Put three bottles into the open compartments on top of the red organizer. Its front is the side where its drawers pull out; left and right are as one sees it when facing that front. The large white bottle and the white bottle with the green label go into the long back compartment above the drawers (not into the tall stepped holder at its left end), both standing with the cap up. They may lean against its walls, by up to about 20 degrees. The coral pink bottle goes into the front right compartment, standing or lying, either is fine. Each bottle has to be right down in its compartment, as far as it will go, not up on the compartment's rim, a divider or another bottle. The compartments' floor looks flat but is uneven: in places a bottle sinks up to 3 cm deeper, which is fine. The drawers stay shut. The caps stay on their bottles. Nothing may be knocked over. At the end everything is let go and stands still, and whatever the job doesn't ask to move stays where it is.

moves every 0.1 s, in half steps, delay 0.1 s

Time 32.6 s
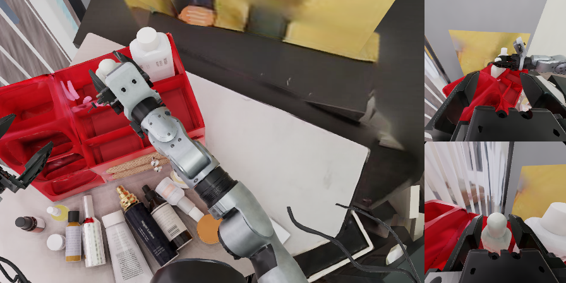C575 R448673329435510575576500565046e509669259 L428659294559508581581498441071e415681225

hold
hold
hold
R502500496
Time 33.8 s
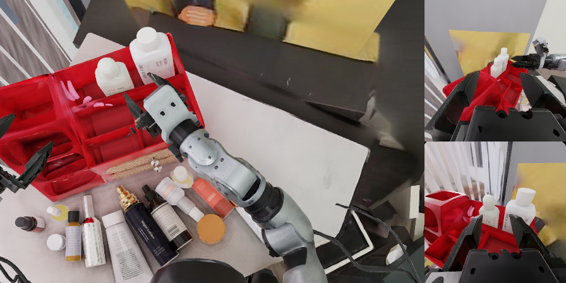C575 R466674317433516573574498568047e529682258 L428659294559508581581498441071e415681225

R619526398479472483500
R605542403475478479500e584514460
R589556408471484477500e566512457
R560578423469496472500
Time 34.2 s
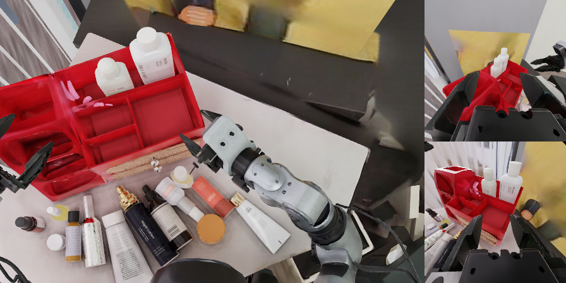C575 R487680301428534561564499577047e547685252 L428659294559508581581498441071e415681225

R545598434466506466500
R519618439464512462500
R511632442462518458500e473532489
R503630450464514462500
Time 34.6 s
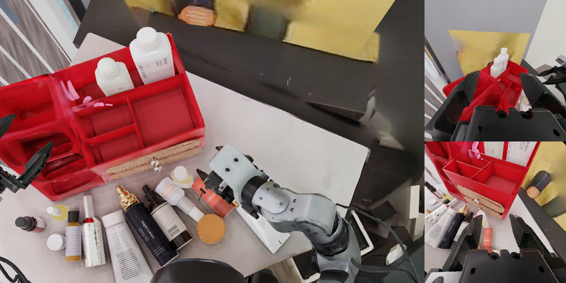C575 R493696290440558555567500574047e548689249 L428659294559508581581498441071e415681225

R496618456466508468500
R492592470475504479500
R493574478481502485500e500502498
R499550490489504489500e512492503
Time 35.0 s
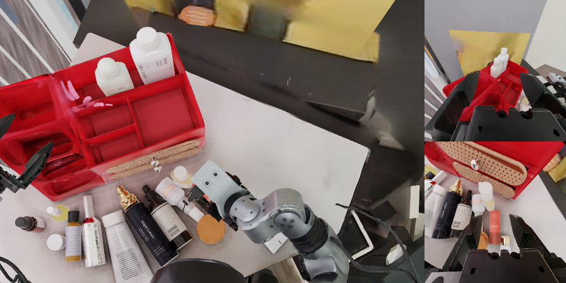C575 R491715283453576546570500572047e544693248 L428659294559508581581498441071e415681225

R500536492490502493500
R494520492492502498500
R502512498
R502506498
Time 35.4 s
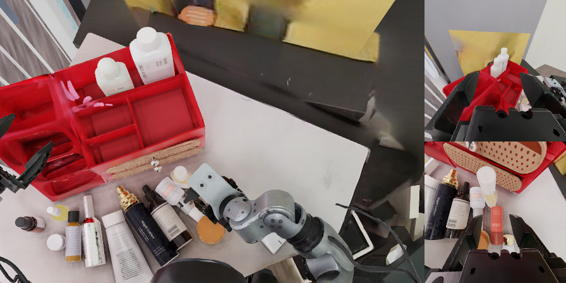C575 R491720282457579543570499571047e545692248 L428659294559508581581498441071e415681225

R502504496
R502504496
R500504496
R500504496
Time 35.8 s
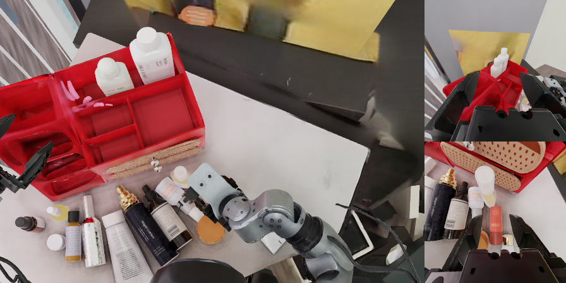C575 R491720283458580544571498571047e545692248 L428659294559508581581498441071e415681225

R500504496
R502504496
R502504496
R500504496
R502504496
R502504496
R500504496
R500504496
R502504496
R502504496
R500504496
R502504496
R502504496
R502504496
R502504496
R502504496
R502504496
R502504496
R500508498
R498512502
R495526510
R491540512e506498498
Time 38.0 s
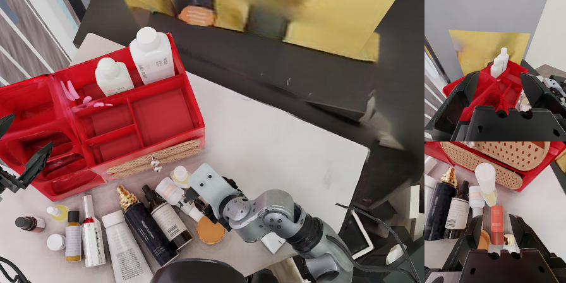C575 R491721282457580542571500571047e545692248 L428659294559508581581498441071e415681225

R491552514e506500496
R489560513
R491554514
R495548510
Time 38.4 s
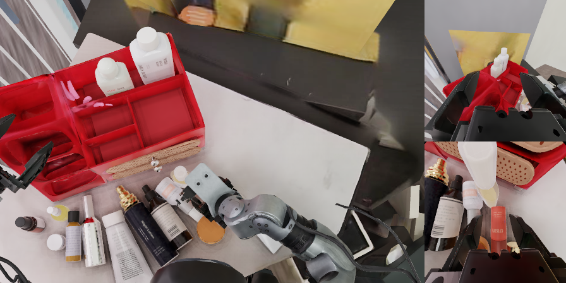C575 R489730284458580542571501570047e545692247 L428659294559508581581498441071e415681225

R498532508
R498522506
R498512504502500500460
R500506502502500500460
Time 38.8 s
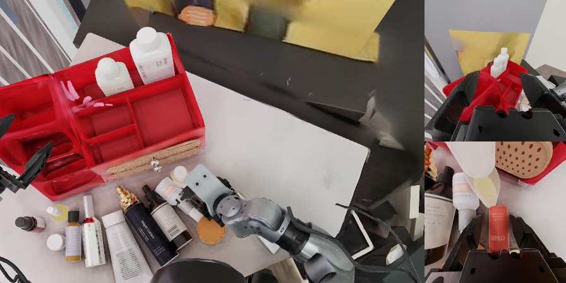C575 R489736285458580543571500570040e545693246 L428659294559508581581498441071e415681225

R500502500500500500468
R500502500500500500468
R500502500500500500468
hold
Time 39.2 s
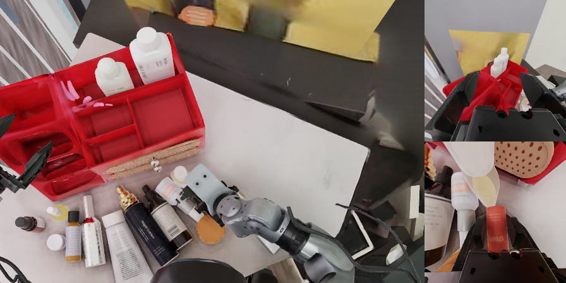C575 R489736285458580543571500570033e545693246 L428659294559508581581498441071e415681225

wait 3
R500498498
R500494498
R502480498
R500468496
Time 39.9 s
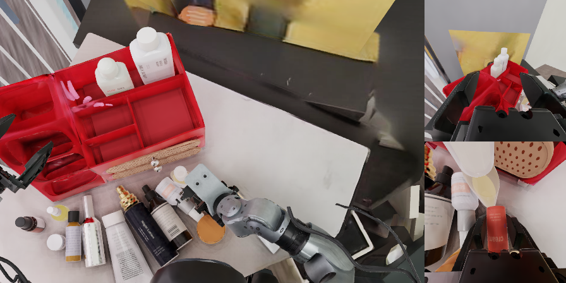C575 R489736285458580542571500570033e545693246 L428659294559508581581498441071e415681225

R504444500504498504490
R510428505506496506490
R516408509511494511490
R515396511513492515490
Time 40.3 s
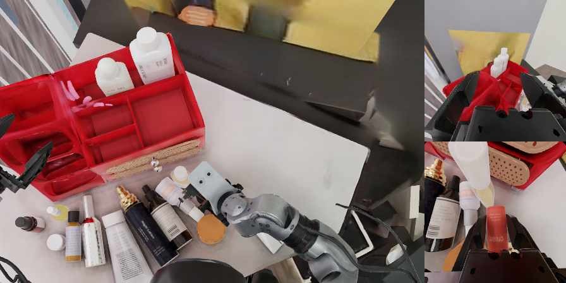C575 R491727285456579543571500571032e547691247 L428659294559508581581498441071e415681225

R511374519519492521490
R505356522521492525490
R501346526523492527490
R499346526523492529490
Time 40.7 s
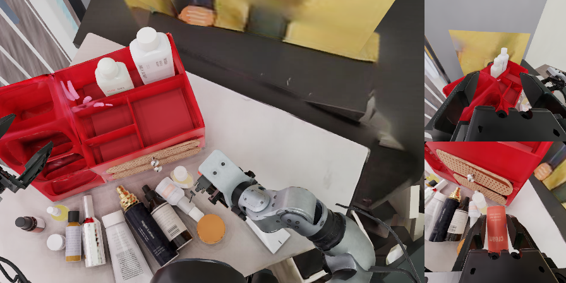C575 R493705289446568549567500574032e552684250 L428659294559508581581498441071e415681225

R486364533521498525490
R478382541517504523490e490444530
R459416556509516516490e464454538
R448442567505526512490
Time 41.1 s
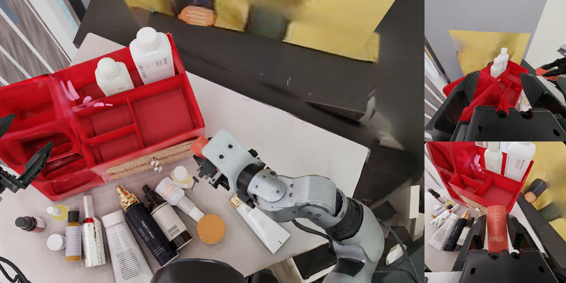C575 R490682295437554557567499575032e551674256 L428659294559508581581498441071e415681225

R434478575498534504490
R434498583496540500490
R438512583496542496490
R450514582496542494490e403480513
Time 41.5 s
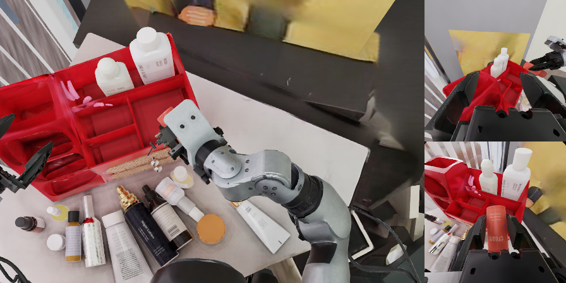C575 R475678306445552565577502564032e537669262 L428659294559508581581498441071e415681225

R467510566498534494490
R479506555500528496490
R492498542502520498490
R493496528502514498490
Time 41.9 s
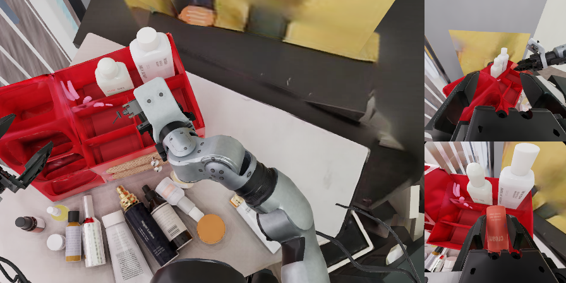C575 R468682316459556572587501549032e523666264 L428659294559508581581498441071e415681225

R499492516504508500490
R499490510504504500490
R500486506
R502488506
